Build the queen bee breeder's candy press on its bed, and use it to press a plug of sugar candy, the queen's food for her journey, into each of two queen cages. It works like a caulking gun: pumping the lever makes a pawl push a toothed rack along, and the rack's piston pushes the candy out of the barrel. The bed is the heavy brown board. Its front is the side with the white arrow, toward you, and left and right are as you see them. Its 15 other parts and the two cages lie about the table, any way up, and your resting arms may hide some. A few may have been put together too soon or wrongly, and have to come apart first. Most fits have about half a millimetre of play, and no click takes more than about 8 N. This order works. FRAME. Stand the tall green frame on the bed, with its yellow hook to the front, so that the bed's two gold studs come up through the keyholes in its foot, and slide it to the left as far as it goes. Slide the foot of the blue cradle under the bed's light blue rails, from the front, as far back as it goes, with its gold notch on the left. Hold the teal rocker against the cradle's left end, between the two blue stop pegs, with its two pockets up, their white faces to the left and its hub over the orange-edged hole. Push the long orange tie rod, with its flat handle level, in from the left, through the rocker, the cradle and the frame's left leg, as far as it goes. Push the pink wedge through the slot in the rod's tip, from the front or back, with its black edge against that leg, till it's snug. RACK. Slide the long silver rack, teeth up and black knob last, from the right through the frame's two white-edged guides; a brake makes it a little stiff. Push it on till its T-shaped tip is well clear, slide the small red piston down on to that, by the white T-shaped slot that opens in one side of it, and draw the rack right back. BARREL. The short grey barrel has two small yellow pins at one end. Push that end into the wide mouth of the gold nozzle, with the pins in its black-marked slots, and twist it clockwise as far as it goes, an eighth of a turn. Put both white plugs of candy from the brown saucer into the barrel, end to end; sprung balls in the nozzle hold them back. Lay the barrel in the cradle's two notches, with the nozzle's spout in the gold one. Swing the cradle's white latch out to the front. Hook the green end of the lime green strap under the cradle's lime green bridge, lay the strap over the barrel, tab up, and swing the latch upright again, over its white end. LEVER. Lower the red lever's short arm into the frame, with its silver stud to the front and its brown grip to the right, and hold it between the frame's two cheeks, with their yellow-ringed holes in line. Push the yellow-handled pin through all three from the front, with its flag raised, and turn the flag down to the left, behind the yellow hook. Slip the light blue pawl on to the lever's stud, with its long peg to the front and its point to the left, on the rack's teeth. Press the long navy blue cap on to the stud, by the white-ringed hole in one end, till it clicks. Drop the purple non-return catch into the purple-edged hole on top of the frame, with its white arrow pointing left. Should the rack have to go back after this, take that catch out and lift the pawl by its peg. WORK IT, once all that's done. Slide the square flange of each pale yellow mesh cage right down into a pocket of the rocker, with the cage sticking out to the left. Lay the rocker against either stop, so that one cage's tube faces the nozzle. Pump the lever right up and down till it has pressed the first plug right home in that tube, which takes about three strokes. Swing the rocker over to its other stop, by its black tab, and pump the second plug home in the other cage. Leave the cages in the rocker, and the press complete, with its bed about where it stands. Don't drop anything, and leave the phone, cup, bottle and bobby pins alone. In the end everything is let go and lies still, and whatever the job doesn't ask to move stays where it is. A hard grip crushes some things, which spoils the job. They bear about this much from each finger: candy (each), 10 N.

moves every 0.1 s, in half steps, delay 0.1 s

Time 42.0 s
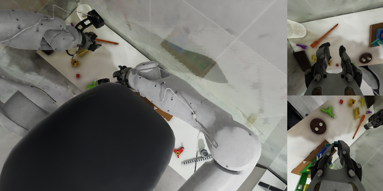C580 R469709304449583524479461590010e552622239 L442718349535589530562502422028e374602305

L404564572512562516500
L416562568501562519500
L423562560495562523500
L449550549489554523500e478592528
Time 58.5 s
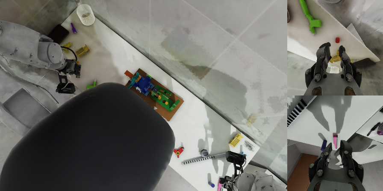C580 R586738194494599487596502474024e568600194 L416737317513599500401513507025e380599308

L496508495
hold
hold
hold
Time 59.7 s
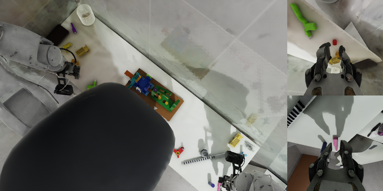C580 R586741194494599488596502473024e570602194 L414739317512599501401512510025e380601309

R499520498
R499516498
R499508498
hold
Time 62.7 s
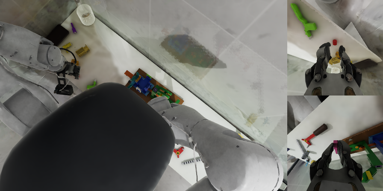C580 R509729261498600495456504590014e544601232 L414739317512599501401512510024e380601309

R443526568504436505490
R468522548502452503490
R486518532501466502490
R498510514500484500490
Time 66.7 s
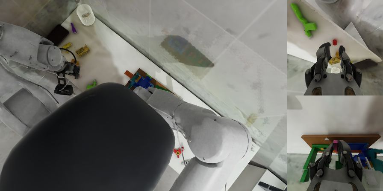C580 R504737281509599511420501560014e539614243 L414739317512599501401512510024e380601309

R507500510
R506500508
R505500506
R505500506
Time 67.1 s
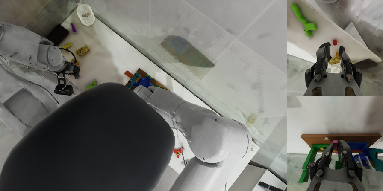C580 R504737282509599511420501560014e540615243 L414739317512599501401512510024e380601309

R505500506
R504500505
R505500504
R504500502
R502500503
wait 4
R503500500500500497514
R503500500500500497506
R499500498
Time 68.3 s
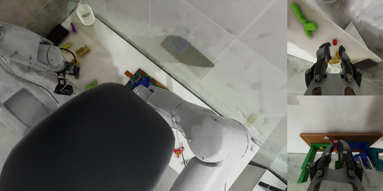C580 R506737283510599512420501560019e539615243 L414739317512599501401512510024e380601309

R493500493
R493500493
R495500496
R496500498
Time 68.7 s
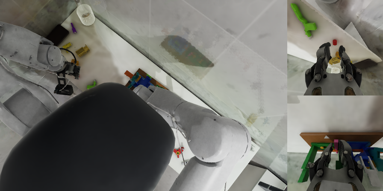C580 R506737282510599511420501560020e539614243 L414739317512599501401512510024e380601309

R491482491
R484464484
R477446485502506506500
R471436487505512511500
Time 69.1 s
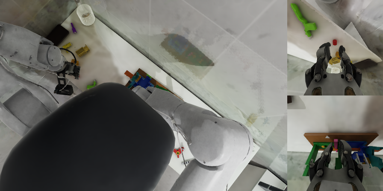C580 R503733280509599510421501561020e540611241 L414739317512599501401512510024e380601309

R472414520510530527488
R473394551510544542488
R491406583508550546485
R497426596507548544492
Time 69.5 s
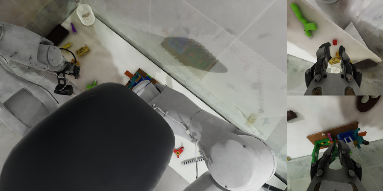C580 R497716285490598515439483578004e547605233 L414739317512599501401512510024e380601309

R500472572505536534500
R494504546500524524500
R494516516497512512500
R502508506
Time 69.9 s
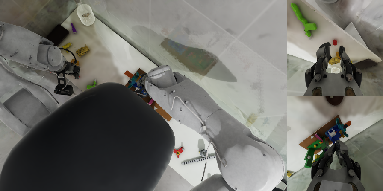C580 R496710297473594520463470588000e553608231 L414739317512599501401512510024e380601309

hold
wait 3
R498514504
R495526506
R494530505
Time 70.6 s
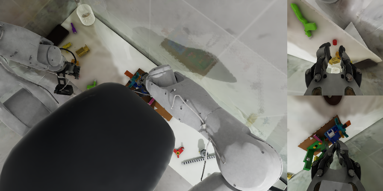C580 R496712298473594521465470589000e553610232 L414739317512599501401512510024e380601309

R494528505
R489518495
R487508485
R482504476
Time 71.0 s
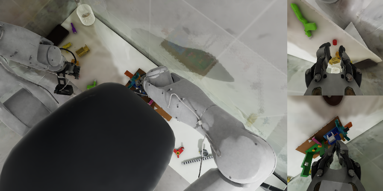C580 R494716298473594521465470589000e552612234 L414739317512599501401512510024e380601309

R481504474
R480508472
R482510476
R484510482
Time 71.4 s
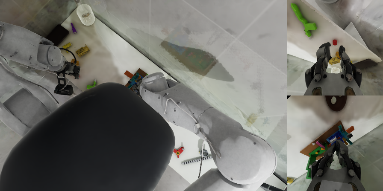C580 R491718293473594521465470589000e552612234 L414739317512599501401512510024e380601309

R487508485
R488508487
R489508485
R493506490
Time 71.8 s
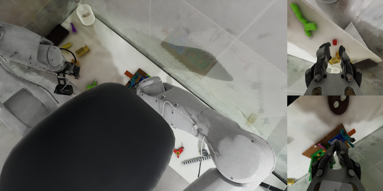C580 R489719291473594521465470589000e552612235 L414739317512599501401512510024e380601309

R496502495
hold
hold
R506486498
R512472499
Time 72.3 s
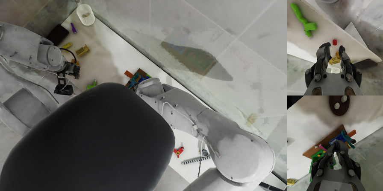C580 R488720290473594520465471589000e552612234 L414739317512599501401512510024e380601309

R526446491500502500500
R538430480498502497500
R566434462496504495514
R589444449497504492507
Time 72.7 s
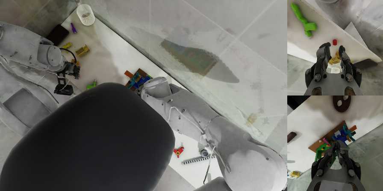C580 R495710286475595518465473590001e555606226 L414739317512599501401512510024e380601309

R606462439496506491506
R608472437495506494500
R608484435495506494507
R608490435495506494506
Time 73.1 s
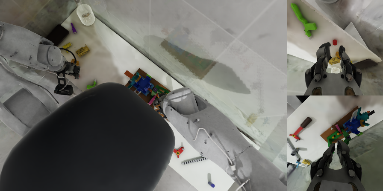C580 R516703273480597515467479592009e564601207 L414739317512599501401512510024e380601309

R607494433495506494509
R608498435495506494506
R607504436495506494508e514508406
R607508436496508495505e505508410
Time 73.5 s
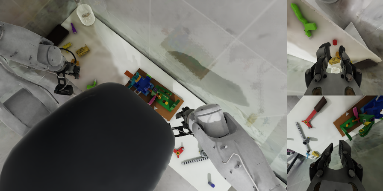C580 R538702259486598512468484594019e572604187 L414739317512599501401512510024e380601309

R609512432495508494508
R607518433495508494506
R605524437496508495507
R605528437495508494500e490506448
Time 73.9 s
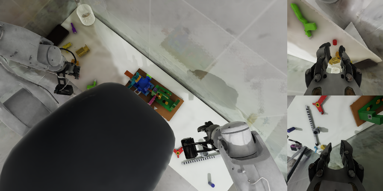C580 R560706246491599509471489595028e573608170 L414739317512599501401512510024e380601309

R604538435495508494500e487492468
R604546435494506492500
R598560437494506492500
R590570443495508494500e506500515
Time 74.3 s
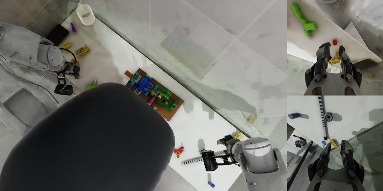C580 R581714233497600506474493596031e572609164 L414739317512599501401512510024e380601309

R568584451494506495500e515508534
R557594456493506493500
R530584473495504496500
R512568486
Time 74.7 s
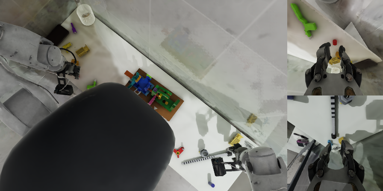C580 R594731225502600503478497597031e575613168 L414739317512599501401512510024e380601309

R502534499e511512522
R499512498e502500513
hold
hold
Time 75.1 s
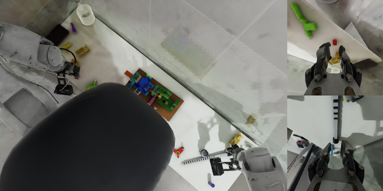C580 R595737224502600503478498597031e577616171 L414739317512599501401512510024e380601310

hold
R503514500 L500512500
R503526500 L503526500497498500500
R500528503 L503528500
R500526503 L503524500
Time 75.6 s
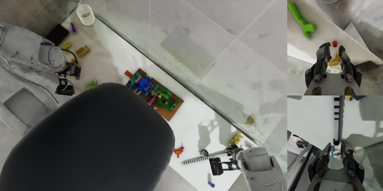C580 R595741224502600502478498598031e578618172 L415742317512599500401512509024e379604311

R500522503 L503520500
R500516503 L501516502
R500508503 L500508500
L498504501
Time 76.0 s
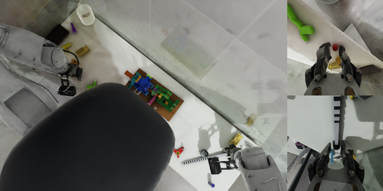C580 R595745224502600502478498598031e579620174 L415745316513599499401513509024e377609312

R501500504500500500469 L498502501500500500476
R501498504500500500469 L498500501500500500476
R501498502500500500479 L498500501500500500486
R500500500500500500479 L498500501500500500486
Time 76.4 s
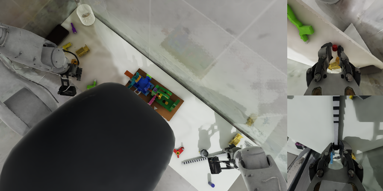C580 R595745224502600502478498598022e579620174 L415746317513599500401513509015e377608312

R500500500500500500479 L498500501500500500486
R500474500 L500474500500502500490
R500448500 L500446500
R502416503 L507414507504516499490
R501394502 L514394512506530498490
R502378506 L535388522507542500490
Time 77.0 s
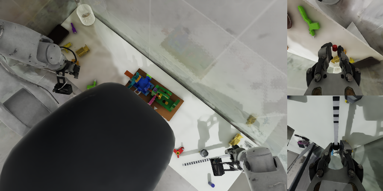C580 R595733224501600502478499598022e575613170 L416733317513599499402513517015e383596307

R501374509e443414486 L552390531509550499490
R498374514e437412498 L578400530512556496490
R493374515 L591410523512558496490
R482396523500518497490 L607424505512562496490
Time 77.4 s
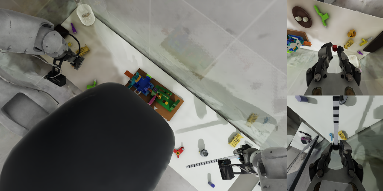C580 R593708226501600502478498598022e565598168 L428712321514599499415513552015e392580294

R475418533500534497490 L614436497514564495490
R471462535500540500490e470464534 L619450476514566495490
R476494532500544500490e476464552 L619460466514568495490
R478524518497544500490 L616478449512572496490
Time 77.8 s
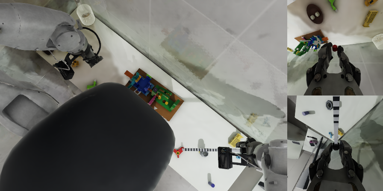C580 R588695232501600503504497600022e558590170 L451700319517599501448508585015e397577291

R476538518498544501490 L614490445513574498490
R472562520497548502490e484482598 L609508446513574498490
R474580521497550502490e488492614 L606520449513572498490e588510543
R475596510493544500490 L602538454513572498490e603520544
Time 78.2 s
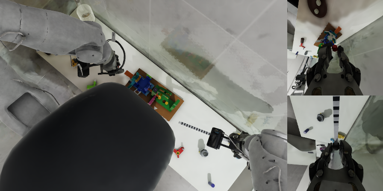C580 R583704239501600504539497592022e556587185 L473699310519598502498498600015e410577297

R473604510494536502490 L604550462512572496490
R475586506495522504490 L587570470512566499490
R482566503497514502490 L572584477512560499490
R492534503498506501490e519524513 L543576484507540500490
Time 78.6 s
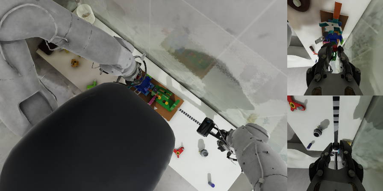C580 R578721241500600501560499580022e559592201 L493710304522597502547487587015e432582303

R496512501e512512499 L520562490503524500490e586524483
L506534495502512499490e556506475
L498512504
hold
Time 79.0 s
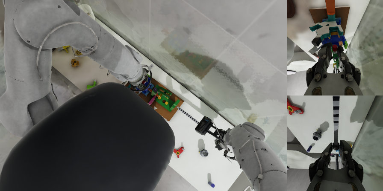C580 R577724241500600501561500579022e561594202 L497720302523597501560485578015e447587303

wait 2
R497502502
R492502506502500499490
R489502508
R487500507
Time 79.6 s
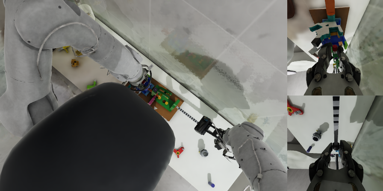C580 R577724242500600501561499580022e561594203 L497720302523597501560484578015e447587302

R490500507
R490502507
R489502508
R489500508
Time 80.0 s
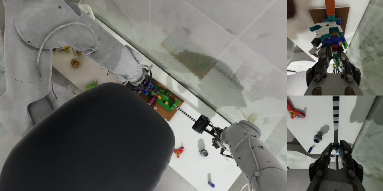C580 R575725243500600501561499580022e560594204 L497720302523597501560484578015e447587302

R488500511
R488502511
R487502509
R487500509
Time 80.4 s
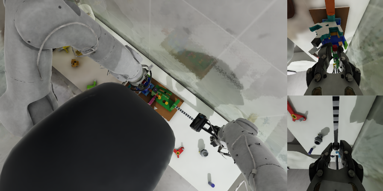C580 R573725245500600501561499580022e560594205 L497720302523597501560484578015e447587302

R490500507
R495500504
R497500502
R497500502
R497500502
R497500502
R497500502
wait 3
R485500513
R471498525502500496490
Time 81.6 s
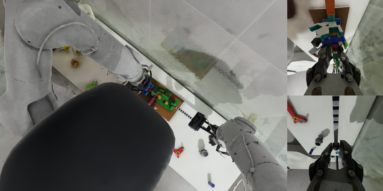C580 R571725246500600501561499579022e559594206 L497720302523597501560484578015e447587302

R467498529
R465500527
R465502527
R465502527
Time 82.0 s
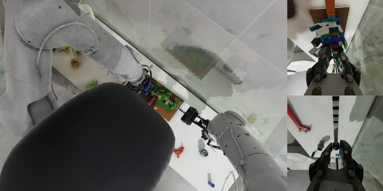C580 R564725252501600502561497579022e556594211 L497720302523597501560484578015e447587302

R467500526e501508512
R471500525500498500490e504508509
R482502516
R496502505
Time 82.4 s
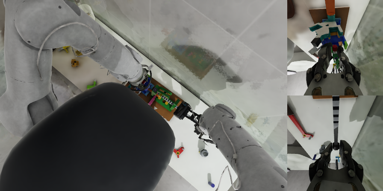C580 R557725257501600502560497580022e555595214 L497720302523597501560484578015e447587302

hold
hold
R503500498
R503500498
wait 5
R498500504
R493500507502500499490
R488500511
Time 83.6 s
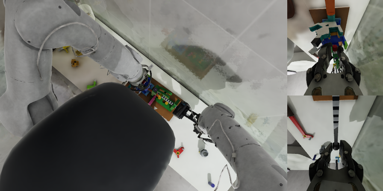C580 R557725258502600502560497580022e555595214 L497720302523597501560484578015e447587302

R485498513502500499490
R483498514
R483498514
R483498514
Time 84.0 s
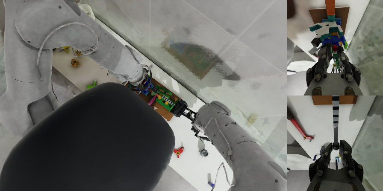C580 R555725259503600502560496580022e554595216 L497720302523597501560484578015e447587302

R483498514502498499490
R488498511
R492500506
R495500504
